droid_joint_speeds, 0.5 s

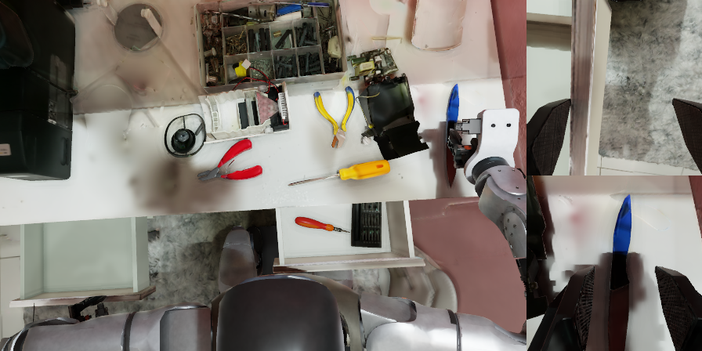R joints 66 -95 -68 -15 107 36 -14, 272 -332 69, 69 -12 -71, -7 -99 10, 41. L joints 8 96 -95 44 5 -59 33, -42 391 -98, 13 -18 -98, -99 -9 -12, 71. Camera 151 -6 703, 11 5 -99, -6 -100 -5

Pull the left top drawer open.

[0.00, 0.00, 0.00, 0.00, 0.00, 0.00, 0.00, 0.51, 0.06, -0.01, -0.03, 0.05, 0.04, -0.05, 0.10, 0.14]
